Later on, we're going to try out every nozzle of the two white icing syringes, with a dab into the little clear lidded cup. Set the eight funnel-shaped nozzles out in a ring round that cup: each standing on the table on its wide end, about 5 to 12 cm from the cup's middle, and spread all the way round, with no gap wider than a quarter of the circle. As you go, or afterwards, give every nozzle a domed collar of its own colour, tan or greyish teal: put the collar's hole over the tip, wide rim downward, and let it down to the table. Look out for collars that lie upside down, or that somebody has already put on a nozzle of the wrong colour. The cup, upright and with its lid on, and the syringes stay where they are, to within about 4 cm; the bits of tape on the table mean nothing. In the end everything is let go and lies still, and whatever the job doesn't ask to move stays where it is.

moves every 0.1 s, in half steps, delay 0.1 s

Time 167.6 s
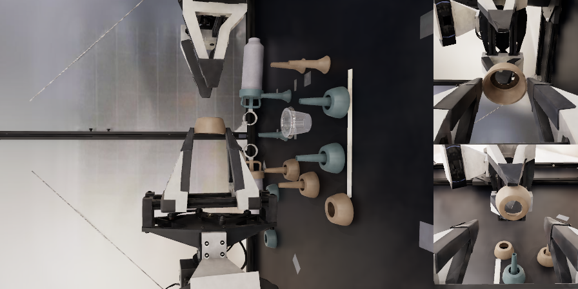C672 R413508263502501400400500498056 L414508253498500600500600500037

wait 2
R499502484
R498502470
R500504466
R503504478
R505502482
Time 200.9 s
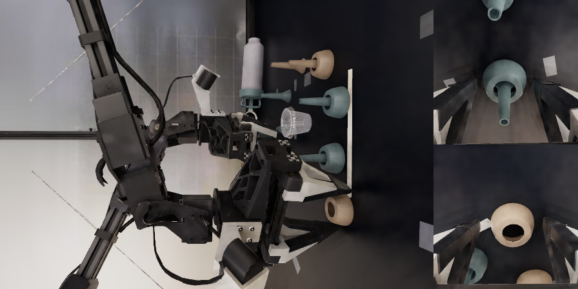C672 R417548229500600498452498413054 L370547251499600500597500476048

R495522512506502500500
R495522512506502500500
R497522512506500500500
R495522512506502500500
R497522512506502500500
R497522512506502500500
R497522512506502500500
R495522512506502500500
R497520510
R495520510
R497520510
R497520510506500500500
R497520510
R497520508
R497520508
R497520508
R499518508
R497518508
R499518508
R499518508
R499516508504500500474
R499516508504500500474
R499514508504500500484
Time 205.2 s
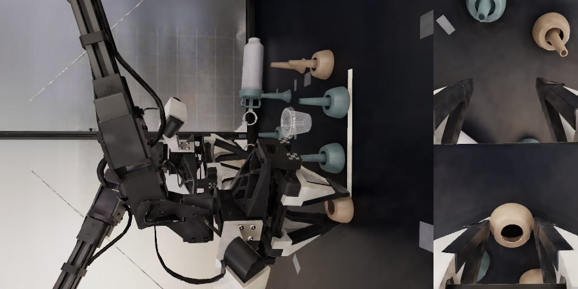C672 R417547230500600500451500413037 L367533236500600499584499446053

R499444492 L479478453502518502500
R498428496 L481482451502522502500
R496414498 L481482447502526502500
R489410519494504500490 L478484445502526502500
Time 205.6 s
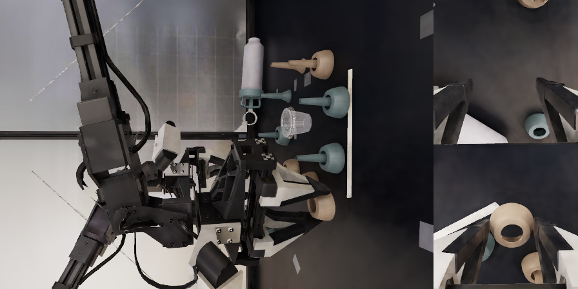C672 R417540231500600504451503413037 L364531227500600499573499431053

R483416541492504501490 L478488445502526502500
R476428560494506500490 L478490443502526502500
R468448570496508500490 L478492443502524502500
R467458574496508500490 L478496443500524502500
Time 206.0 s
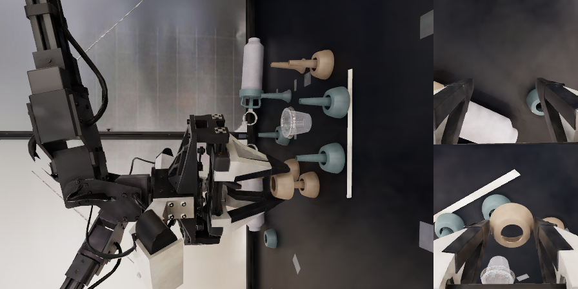C672 R415530238500600502450502413037 L361530219500600500561500421053

R467464576496508500490 L480500445500524500500
R477472554496506500490 L485498461500516500500
R475478554496508500490 L485502459500516500500
R472480562496508500490 L485506453500522500500
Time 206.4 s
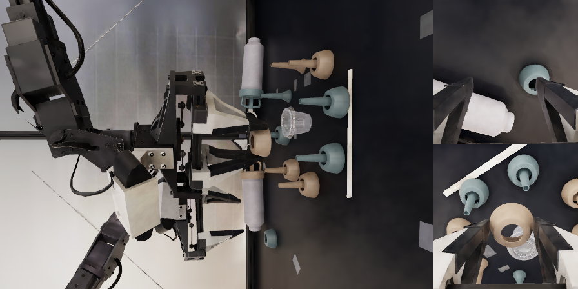C672 R411526251500600501446501416037 L358531211500600500548500412053

R467480570498508500490 L482508445500526502500
R459484573498510500490 L480522445500522500500
R457488573498512500490 L483534449500522500500
R457490571498512500490 L485542453500520500500
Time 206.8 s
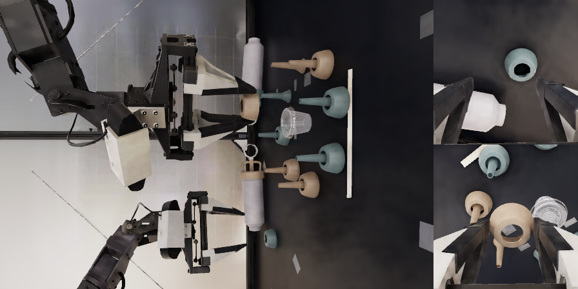C672 R405523263500600501442501419037 L355535202500600500532500405053

R450500567498512498490 L492528466500512500500
R446510562498512498490 L497516482
R448512556498514500490 L499506492
R462510539500510500490 L502504494
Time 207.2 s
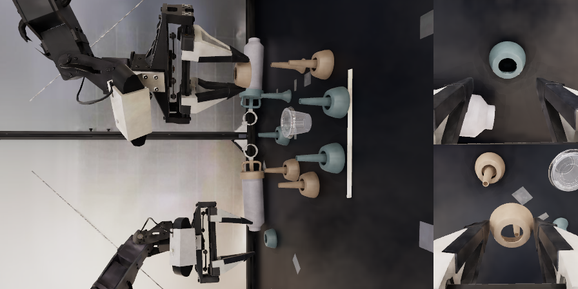C672 R397523273501600500436500423037 L354538199499600501527501404053

R473518522500506500490 L502504494
R477528512500504500490 L502504494
R479532509500504500490 L502504494
R481532509 L502504494
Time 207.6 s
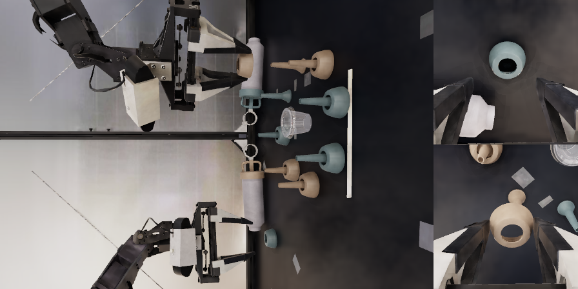C672 R392526277500600498433499426037 L354538199499600501527501404053

R482530507504504500490 L502504494
R488530507 L500502494
R488528507504504500490
R486528507
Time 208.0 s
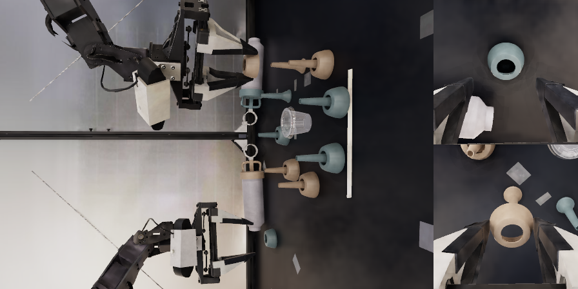C672 R390529277500600498432499427037 L354538199499600501527501404053

R486526507
R489524509
R492520507
R494516506
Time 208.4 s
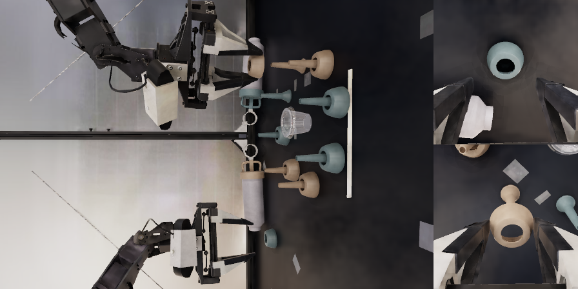C672 R389531277500600498431499428037 L354538198499600501527501404053

R496514506
R496514506
R496514506
R496512506
R496512506
R496512506
R496512506
R496512506
R498510504
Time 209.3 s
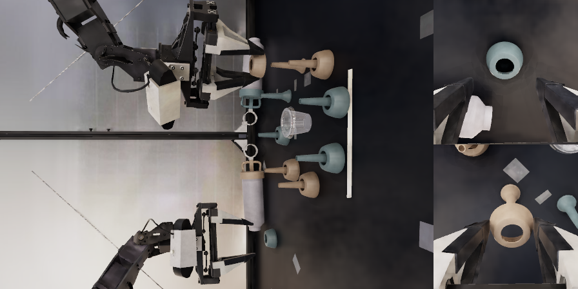C672 R388531278500600499431499428037 L354538198499600500527501404053

R500506502
R498504500
hold
hold
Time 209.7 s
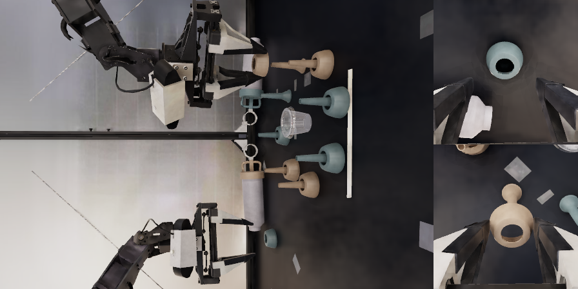C672 R388533278500600500431500428037 L354538198499600500527501404053

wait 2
R500514500 L500516502
R500522498 L500528500
R500528500 L502534500
R500520502 L502522498
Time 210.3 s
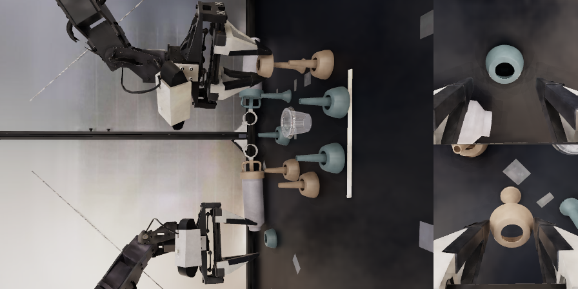C672 R388535278500600499431500428037 L354541198500600500527500404053

R502510502 L500518500
R500504502 L500518500
L500520500
L500520500
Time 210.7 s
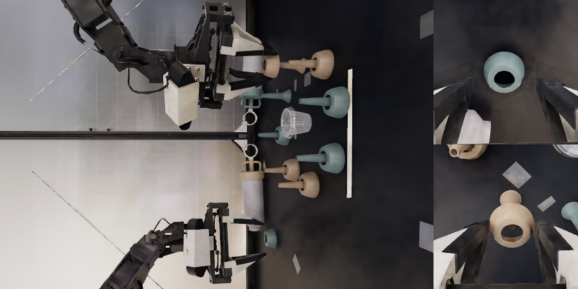C672 R388537278500600500431500428037 L354544198500600500527500404053

L500518500
L502518500
L502512498
L500506500
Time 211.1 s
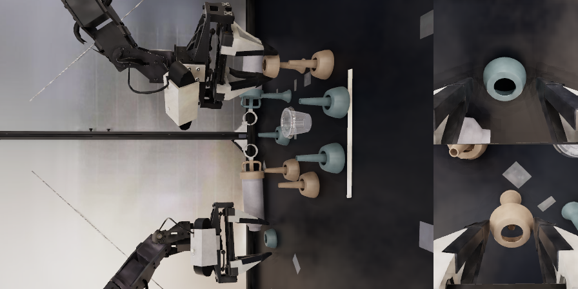C672 R388537278500600500431500428037 L354547198500600500527500404053

hold
hold
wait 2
R500518502500502500490 L500502500500498500474
R500532500 L500500500500498500474
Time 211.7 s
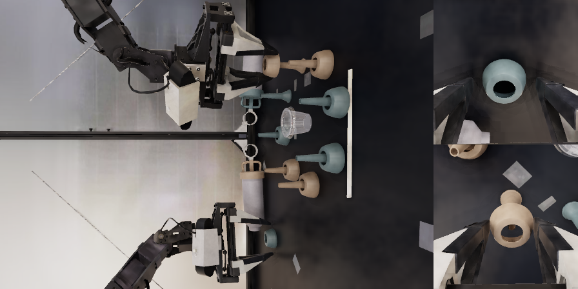C672 R388537278500600500431500428037 L354547198500600500527500404048

R500536500 L500500500500500500484
R500524500 L500500500500500500491
R500520500 L500500500500500500492
R500518500 L500500500500500500492
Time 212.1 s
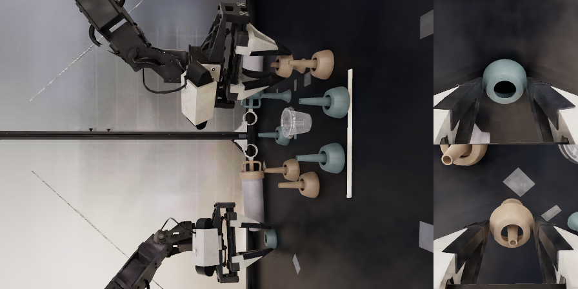C672 R388542278500600500431500428037 L354547198500600500527500404036

R500520500
R498518500
R498518500
R500516500
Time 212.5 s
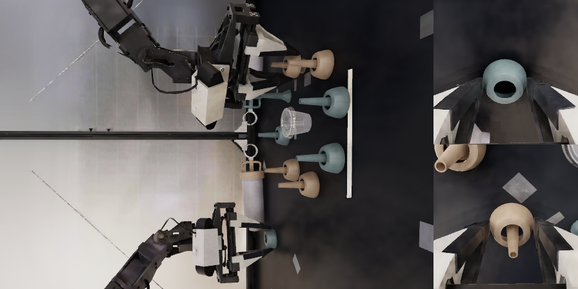C672 R388546278500600500431500428037 L354547198500600500527500404036

R500516498
R500510500
R498504500
hold
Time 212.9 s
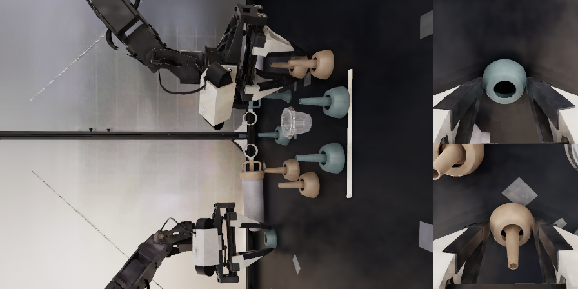C672 R388548278500600500431500428037 L354547198500600500527500404036

hold
hold
R500500500500500500514 L496472506
R500500500500500500513 L495446514
R498474494500502500509 L503422548502494502490
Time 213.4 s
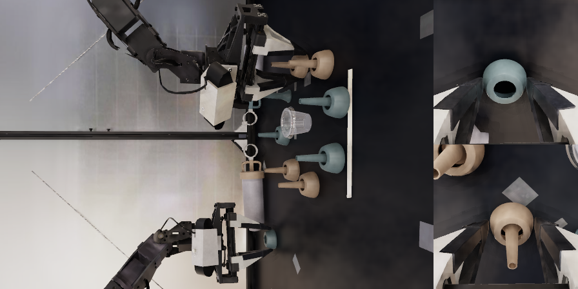C672 R388548278500600500431500428043 L355546198501600499527499404036

R495450488 L515412581504492504490
R494426496494502502500 L528424596504492504490
R494412502488504505500 L530436592504494504490
R495412510486506505500 L525448583504494502490
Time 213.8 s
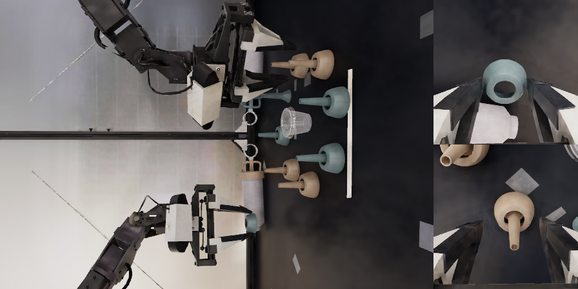C672 R388540279500600499430499428048 L358534211500600500533499406036

R498422528486508505500 L523460583502494502490
R498428538486508507500 L522466585502494502490
R499430544484510507500 L524466589502494502490
R500452530490506505500 L516474561
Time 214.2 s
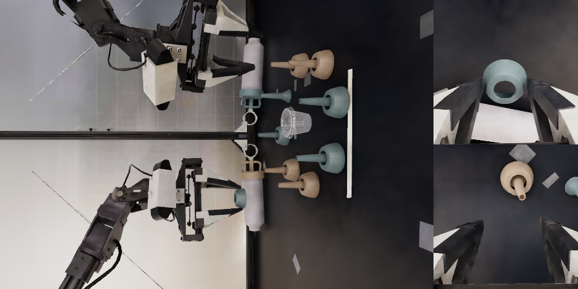C672 R387529284497600493428493431048 L361529223500600500538499407036

R498456536488508505500 L514476561502496502490
R501456548486510507500 L515476569502494502490
R500448560483512509500 L522474585502494502490
R499464540486508507500 L518478563
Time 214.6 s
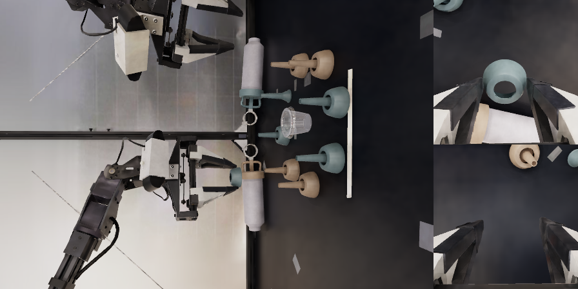C672 R387520293492599485425484436048 L364527235501600499542499409036

R499470540486508507500 L518480563502498502490
R499470548484510507500 L517480571504494502490
R498462558481512509500 L522478585504492502490
R496474538486510507500 L520480563504496502490
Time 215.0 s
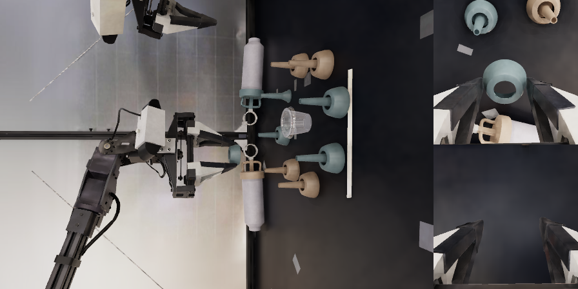C672 R387515301488597478423477441048 L366526244501600499545498411036

R497480542486510507500 L520484565504496502490
R499484550484510507500 L519486571504494502490
R496480554483512509500 L521484575504494502490
R497486542486508507500 L522482563504496502490
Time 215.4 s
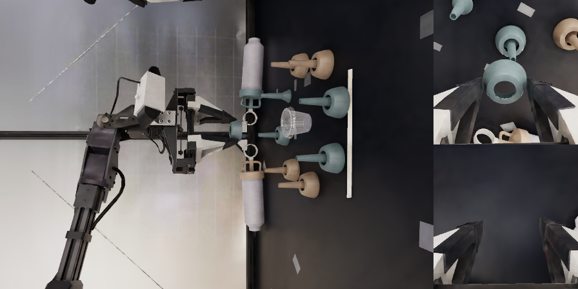C672 R387511310481594470421468448048 L369526255501600498548498412036

R500500532490506505500 L517490551506498502490
R500510526492506505500 L513496541506498502490
R499514522492504503500 L510498537506498502490
R497514518494504502500 L510494531
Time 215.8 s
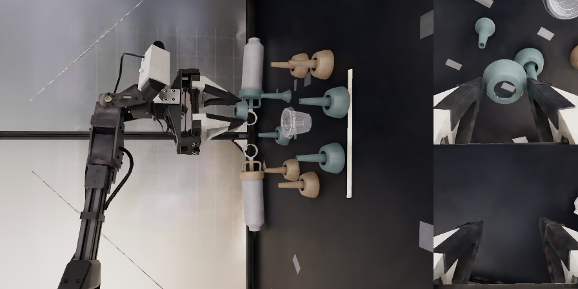C672 R387510317476590464420460455048 L371529262501600498550498414036

R497510514494504502500 L510490527
R501510512 L510488525504498504490
R501510510496502500500 L510488525
R499510510 L508488524
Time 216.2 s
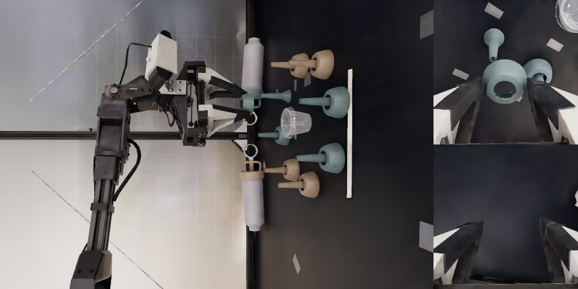C672 R387511319473589462420458457048 L372531265501600498551498414036

R499510510496502500500 L508486524
R498506504 L505482520
R500506500 L505480516
R500502496 L503478512506500502490
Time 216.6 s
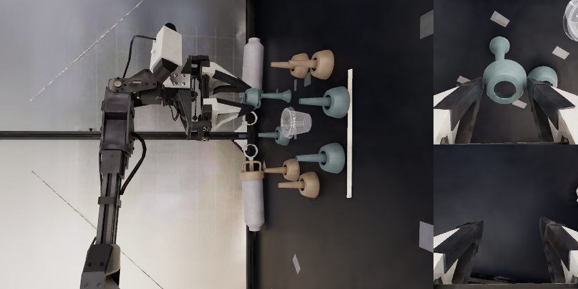C672 R387512322472587460420456459048 L373532267501600498551498414036

R500502496 L503478510
R500502496 L503478510506500502490
R500502496 L505480508
R500504496 L503476510506500502490
R500504496 L503478508
R500504496 L503478508
R498502496 L503478508
R498502496 L503478508
R500504496 L503478508
R500502496 L503480508
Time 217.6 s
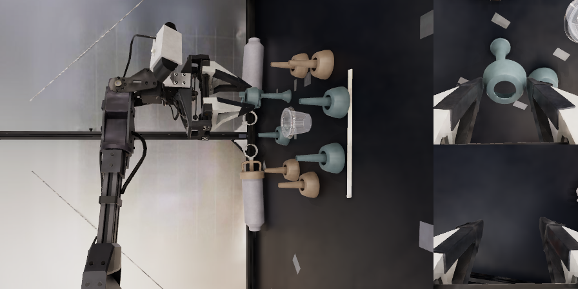C672 R387512322472587460420456459048 L373532267501600498551498414036

R500502496 L502480506
R500502496 L502480506
R500502496 L502480506
R500502496 L502480506
R500502496 L502480506
R500502494 L502480506
R500502496 L502480506
R500502496 L503480508
R500502496 L502482506
R500502496 L502484506
R500504496 L502484504
R500502494 L502484504
R500504496 L502486504
R500502496 L502496502
R500504496 L502504504
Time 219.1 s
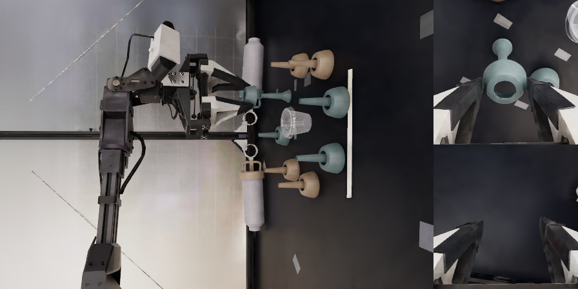C672 R387512322472587460420456459048 L373532268501600499552499414036

R500502494 L502510502
R500504496 L502510502
R500502494 L502508500
R500504496 L502510500
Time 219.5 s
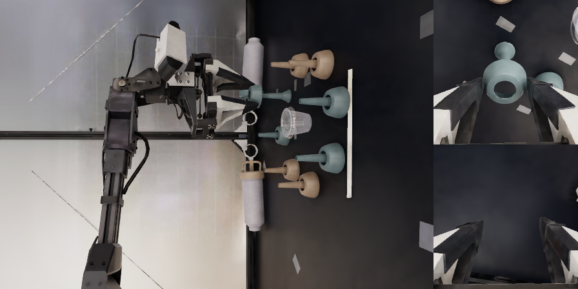C672 R387512322472587460420456459048 L373534268500600500552500414036

R500502496 L504512500
R500504496 L502508500
R500502494
R500502496
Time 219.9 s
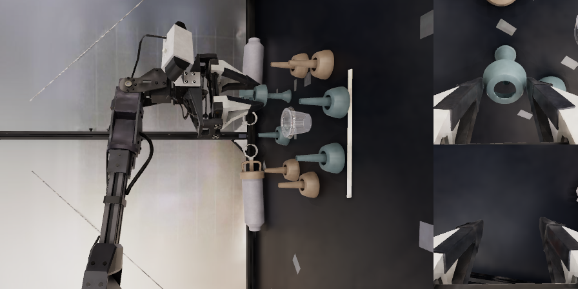C672 R387512322472587460420456459048 L373536269500600500552500414036

R500502496 L504498500
R500502496 L504498500
R500502496 L504496500
R500502494 L504496500
R500502494
R500504496 L502496500
R500502496
R500504496
R500502494 L500496500
R500504496 L500496500
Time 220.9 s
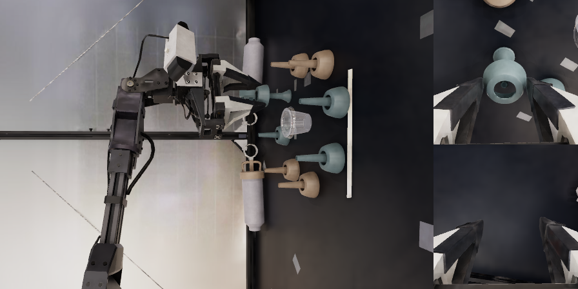C672 R387512322472587460420456459048 L373537268500600500551500414036

R500502496 L500496500
R500504496 L498494500
R500502494 L498494500
R500504496 L498494500
R500504496 L500494502
R500502496 L498494500
R500504496 L500496500
R500504496 L500494502
R500504496 L498494500
R500504496 L500496500
R500504496 L500494502
R500502496 L500494502
L500494502
L500496500
L500496500
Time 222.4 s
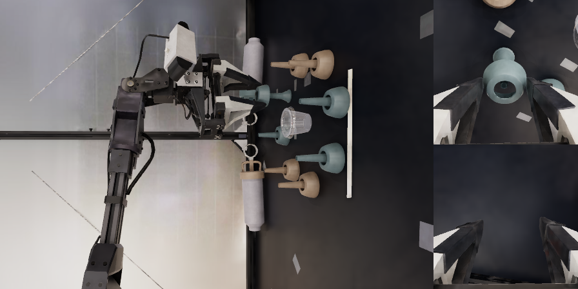C672 R387513321473588461420457459048 L373537268500600500551500414036

L498508502
L500522502
L498522500
L502528500
L502530500
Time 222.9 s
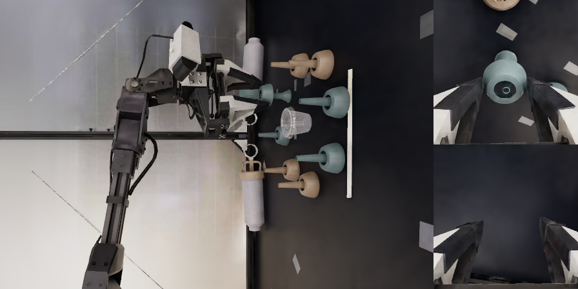C672 R387513321473588461420457459048 L373539269500600501551501414036

L500534498
L502530498
L500530496
L502534496
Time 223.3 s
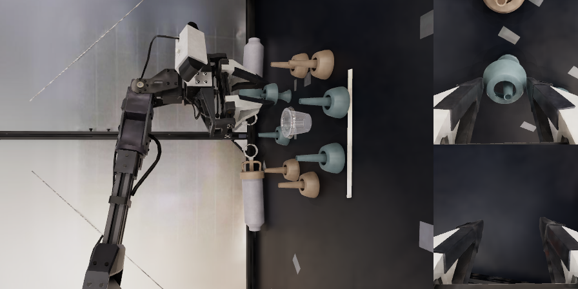C672 R387513321473588461420457459048 L373541269499600502551502414036

L502536496
L502538496
L504540494
L504532494
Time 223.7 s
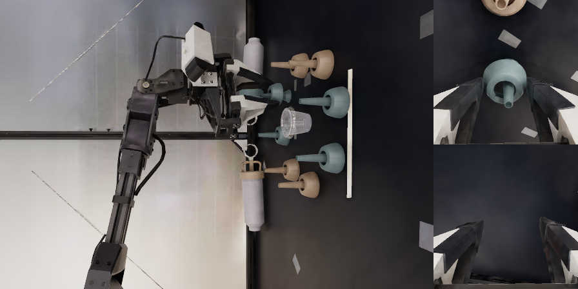C672 R386513321473588461420457459048 L373544269499600502551502414036

L502526496
L502522496
L502522494
L502522496
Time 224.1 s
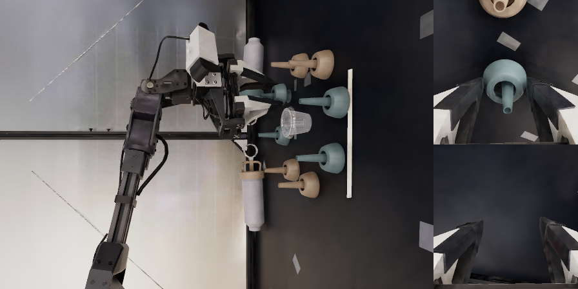C672 R386513321473588461420457459048 L373544269500600502551502414036

L500520496
L502518496
L502518496
L502518496
L502518496
L502518496
L502518496
L500516496
L502514498
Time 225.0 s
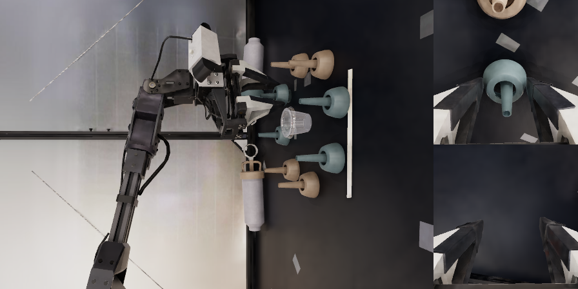C672 R386513321473588461420457459048 L373545269500600501551501414036

L500514496
L502512498
L502512498
L500512496
L500512496
L502512498
L502510498
L502512498
L502512498
L502512498
L500512496
L500516496
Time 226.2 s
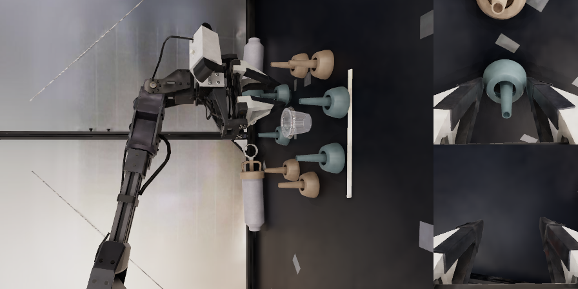C672 R386513321473588461420457459048 L373546269500600501551501414036

L502520498
L502516498
L502514498
L500512496
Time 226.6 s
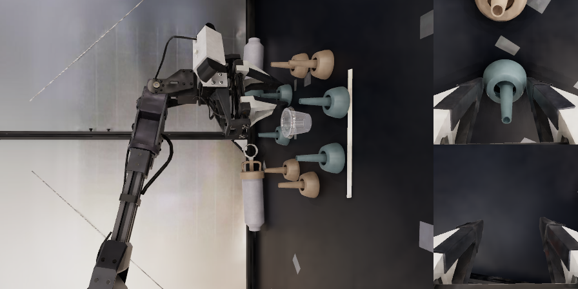C672 R386513321473588461420457459048 L373547269500600501551501414036

L502508498
L500508498
L502508498
L502508498
L502508498
L502508498
L500508498
L500508498
L502506498
L500506498
L500504500
L502506498
L502506500
L500504498
L500506498
L500508498
L500506498
L500506498
L500506498
L502506498
L502506498
L500504500
L500504498498500500514
L500506498498500500513
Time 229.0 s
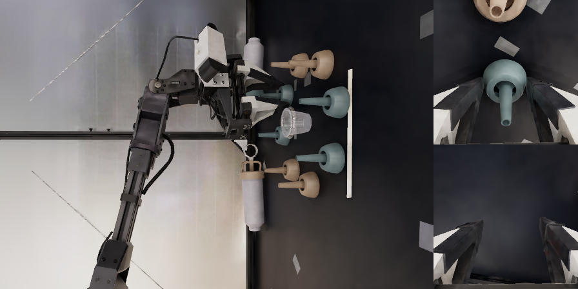C672 R386513321473588461420457459048 L373547269500600501551501414039

L500506500500500500509
hold
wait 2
L498468504
L497438510
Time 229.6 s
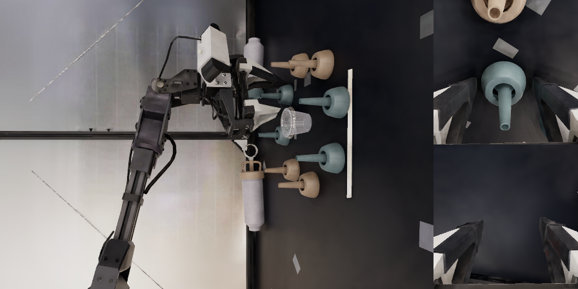C672 R386513321473588461420457459048 L373548268500600500551500414048

L498400506
L498378498500498500500
L501382458498494500500
L499382424500490500500
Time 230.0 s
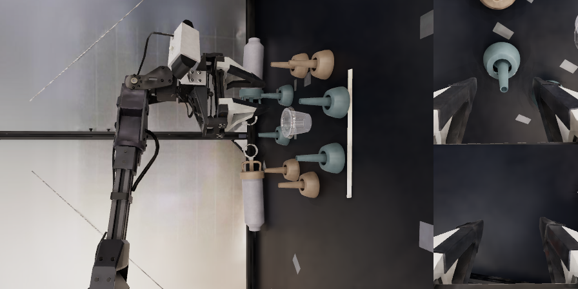C672 R386513321473588461420457459048 L374536267501600497552496415048

L496408410500490500500
L492434410500490498500
L490454412498490498500
L494464438500492500500
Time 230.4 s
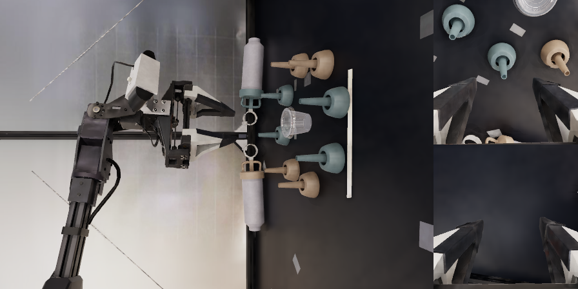C672 R386513321473588461420457459048 L375523253503600494556494417048

L496468438498492500500
L497472430498490498500
L495468418496490498500
L490474412496488498500
